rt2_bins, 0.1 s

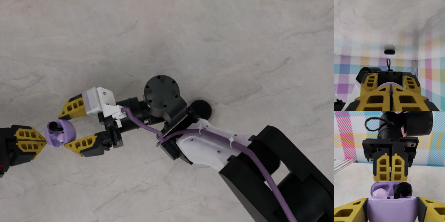R 356 155 118, -19 98 4, 98 19 -1, 49. L 345 210 99, 14 -83 -54, 98 20 -4, 0. Camera 180 -3 780, 28 -3 -96, -10 -100 0

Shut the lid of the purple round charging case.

0 128 128 128 128 127 128 235 128 128 130 128 128 128 255
